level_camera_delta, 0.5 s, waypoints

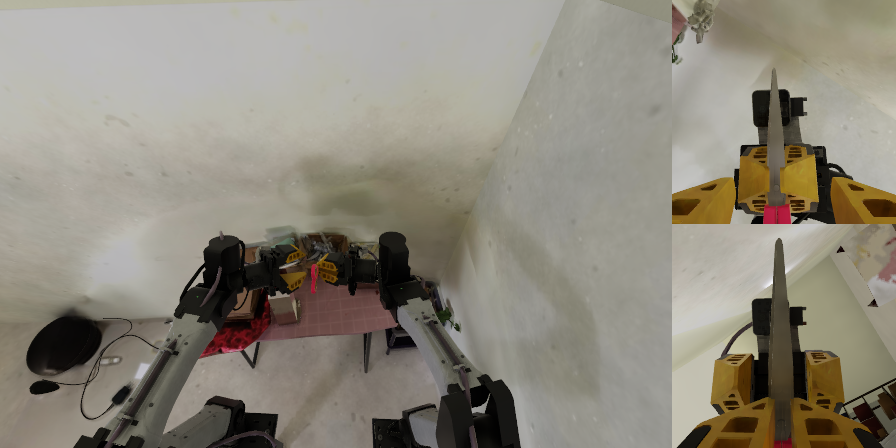R -47 566 378, -98 10 19, -1 85 -52, 6. L -96 561 379, 85 28 45, 2 -86 51, 47. Camera 879, -1 74 67, 100 2 0

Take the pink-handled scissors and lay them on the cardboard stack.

R500498499501500500494 L536521530498497501497
